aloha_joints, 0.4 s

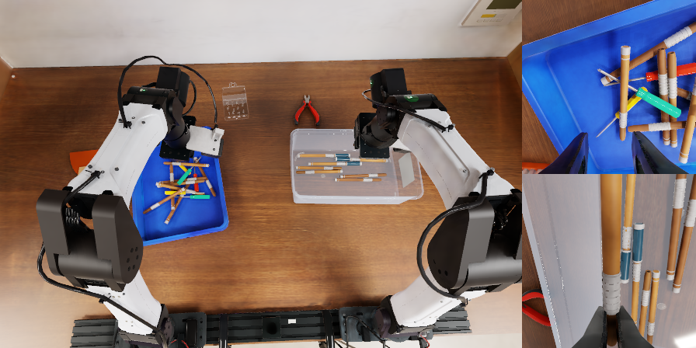R joints 3 107 83 -52 0 95, 405 -232 114, 24 1 -97, -97 5 -24, 8. L joints -9 111 92 -60 -2 90, 407 197 112, 15 0 -99, -98 14 -15, 29. Camera 67 30 794, 37 -2 -93, -3 -100 1
[-0.154, 1.933, 1.609, -1.051, -0.036, 1.571, 0.30, 0.053, 1.861, 1.453, -0.912, -0.001, 1.658, 0.08]

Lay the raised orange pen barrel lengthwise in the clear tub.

[-0.154, 1.933, 1.609, -1.051, -0.036, 1.571, 0.31, 0.052, 1.970, 1.462, -0.936, -0.006, 1.658, 0.00]
